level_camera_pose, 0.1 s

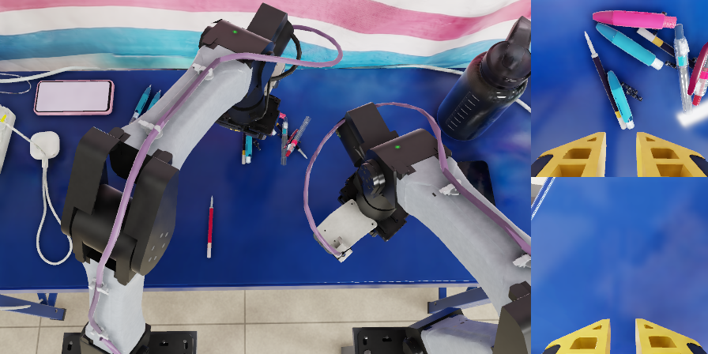R 166 784 208, 1 100 -1, -67 1 74, 12. L -20 771 358, 3 100 6, 94 0 -35, 15. Camera 847, 1 94 33, 100 -1 0
R542696302501600499433501574012 L495693339503600506594500465015

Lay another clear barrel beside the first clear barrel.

R541696302501600500433501574010 L502695340502600503593499463015
